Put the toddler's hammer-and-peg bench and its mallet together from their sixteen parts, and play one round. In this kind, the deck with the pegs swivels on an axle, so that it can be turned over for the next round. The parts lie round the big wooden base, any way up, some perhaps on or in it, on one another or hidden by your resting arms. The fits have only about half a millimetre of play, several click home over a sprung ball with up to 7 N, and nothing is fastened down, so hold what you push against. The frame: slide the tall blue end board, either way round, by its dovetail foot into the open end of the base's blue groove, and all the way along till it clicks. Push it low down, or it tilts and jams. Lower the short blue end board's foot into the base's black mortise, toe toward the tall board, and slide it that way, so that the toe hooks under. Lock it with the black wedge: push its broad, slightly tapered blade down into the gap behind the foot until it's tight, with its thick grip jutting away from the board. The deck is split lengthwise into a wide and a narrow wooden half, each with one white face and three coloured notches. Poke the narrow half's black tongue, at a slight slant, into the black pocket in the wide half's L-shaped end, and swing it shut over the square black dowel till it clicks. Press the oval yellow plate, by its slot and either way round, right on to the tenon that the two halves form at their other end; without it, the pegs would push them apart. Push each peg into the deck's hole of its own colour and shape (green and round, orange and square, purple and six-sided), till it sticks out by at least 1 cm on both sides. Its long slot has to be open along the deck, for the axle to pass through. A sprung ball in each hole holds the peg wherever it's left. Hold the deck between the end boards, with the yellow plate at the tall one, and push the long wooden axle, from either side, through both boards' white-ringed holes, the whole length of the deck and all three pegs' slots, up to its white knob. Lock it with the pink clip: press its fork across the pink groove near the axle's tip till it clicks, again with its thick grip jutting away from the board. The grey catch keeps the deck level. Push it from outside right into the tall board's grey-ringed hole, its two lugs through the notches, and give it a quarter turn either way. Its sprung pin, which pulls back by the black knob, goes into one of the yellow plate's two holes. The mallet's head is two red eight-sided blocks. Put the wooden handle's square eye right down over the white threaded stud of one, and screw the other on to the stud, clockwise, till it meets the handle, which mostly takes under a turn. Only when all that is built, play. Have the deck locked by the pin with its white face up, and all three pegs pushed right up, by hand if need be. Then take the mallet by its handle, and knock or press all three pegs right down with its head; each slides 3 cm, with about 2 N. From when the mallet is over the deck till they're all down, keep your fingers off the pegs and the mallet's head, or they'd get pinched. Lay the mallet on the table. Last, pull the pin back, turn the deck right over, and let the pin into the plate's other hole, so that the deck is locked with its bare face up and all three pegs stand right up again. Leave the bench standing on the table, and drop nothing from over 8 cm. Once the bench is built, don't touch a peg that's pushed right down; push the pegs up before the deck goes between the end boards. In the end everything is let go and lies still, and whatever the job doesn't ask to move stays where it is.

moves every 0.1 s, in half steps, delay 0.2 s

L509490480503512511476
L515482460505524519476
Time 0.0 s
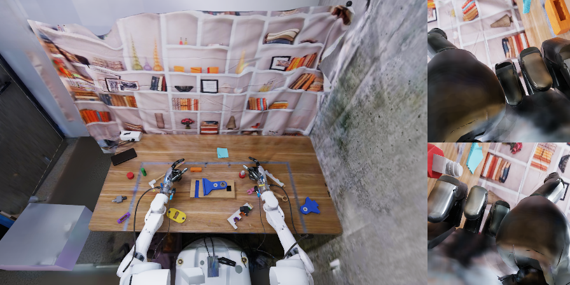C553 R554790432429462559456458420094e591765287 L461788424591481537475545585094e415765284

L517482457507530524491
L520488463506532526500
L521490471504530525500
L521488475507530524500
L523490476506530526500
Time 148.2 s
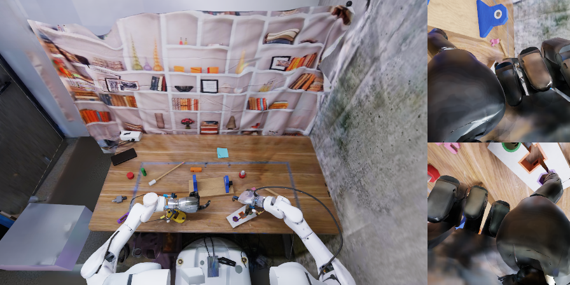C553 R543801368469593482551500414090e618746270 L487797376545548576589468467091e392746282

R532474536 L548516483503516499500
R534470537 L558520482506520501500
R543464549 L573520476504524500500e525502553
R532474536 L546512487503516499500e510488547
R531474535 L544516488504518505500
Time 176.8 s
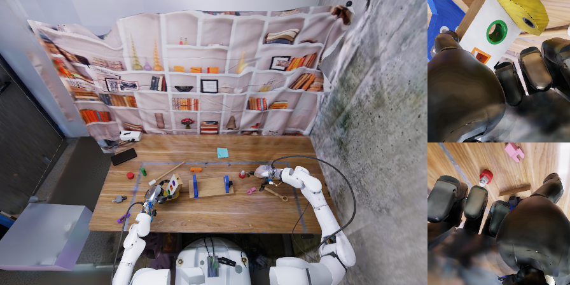C553 R564781393470594483551501414090e621736291 L441797390563568537455494589066e405760247

L506472522493510533490
L507478520492508535490
L509480521492508535490
L511482522491510532490
L511486522491510532490
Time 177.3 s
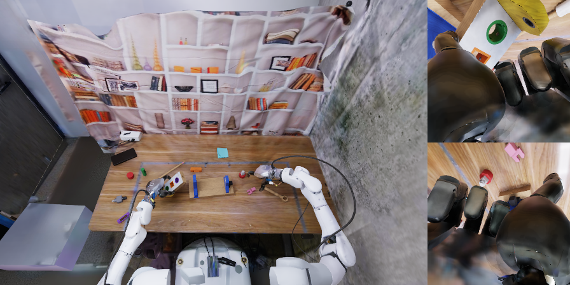C553 R564781393470594483551501414090e621736291 L440795394542588525463491593066e397754256

L508490523490510534490
L511492522490510534490
L510494524490510534490
L510498524493510533490
L510502524491510532490
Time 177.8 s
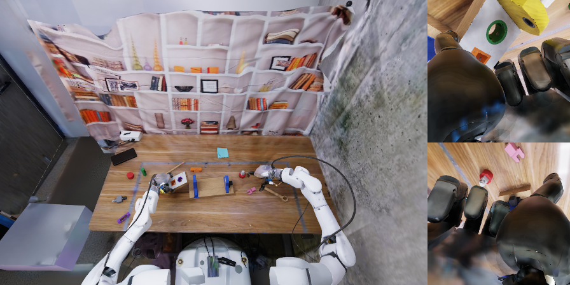C553 R564781393470594483551501414090e621736291 L441796397515598512473493596066e393750271

L508508523490508534490
L507508524490508534490
L510514524490510531490
L511516522492510527490
L509510517495506520490
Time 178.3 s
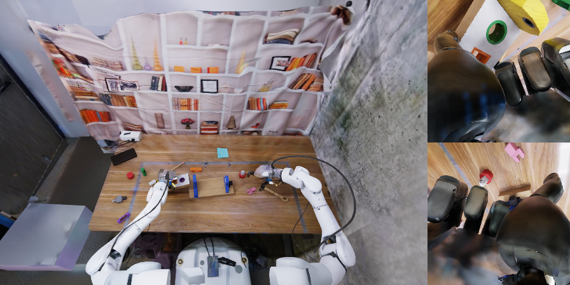C553 R564781393470594483551501414090e621736291 L441801401486599501482496598066e394748286

L508508514496504516490
L506508510496504511490
L505508512498504512490
L503506511498504512490
L506508510497504510490
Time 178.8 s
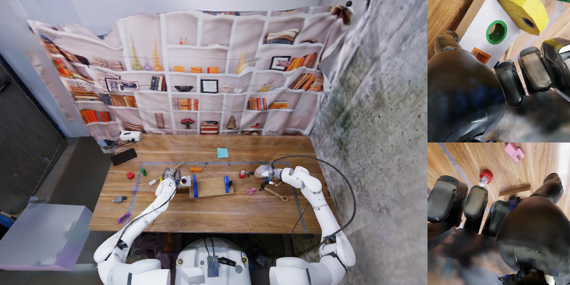C553 R564781393470594483551501414090e621736291 L441805404472596497486499599066e398748294

L501506510499502511490
L501500507
L504496505
L503494504
L502494505
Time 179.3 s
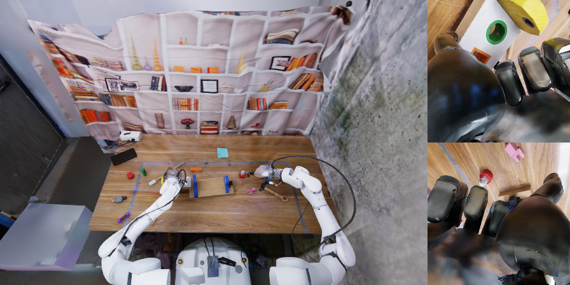C553 R564781393470594483551501414090e621736291 L442807404465594495487500599066e400748297

L503494504
L503494504e495492504
L501496503e494492503
L500496504
hold
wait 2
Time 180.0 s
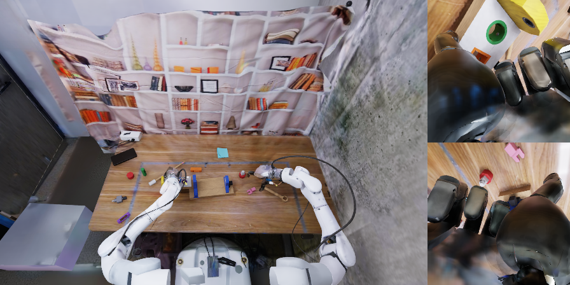C553 R564781393470594483551501414091e621736291 L442806405465594496487500599066e400748298

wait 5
L500510500
L500516500
L499520497
L499520497
L499516497
